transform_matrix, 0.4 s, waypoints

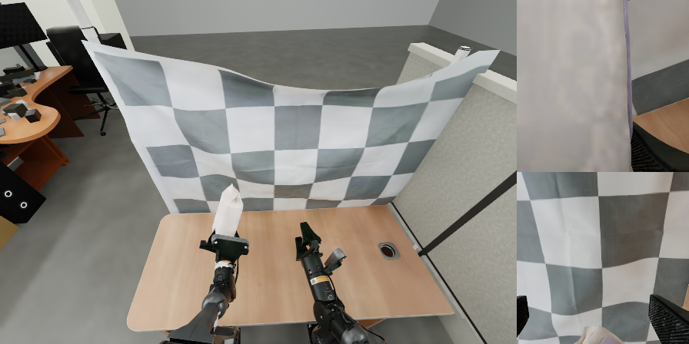R 251 -102 228, 98 17 7, 6 4 -100, 99. L 309 163 159, 98 9 -19, 0 -91 -41, 68. Camera -83 31 857, 71 0 -71, -3 -100 -3
right matrix: 0.169 0.061 0.984 0.251 -0.985 0.037 0.167 -0.102 -0.027 -0.997 0.067 0.228; gripper: 0.099
left matrix: 0.206 0.002 0.978 0.309 -0.397 -0.914 0.086 0.163 0.894 -0.406 -0.188 0.159; gripper: 0.068

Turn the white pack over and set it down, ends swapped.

right matrix: 0.163 -0.011 0.986 0.250 -0.987 -0.007 0.163 -0.103 0.005 -1.000 -0.012 0.208; gripper: 0.100
left matrix: 0.160 0.234 0.959 0.320 0.405 -0.902 0.153 0.182 0.900 0.364 -0.239 0.144; gripper: 0.027
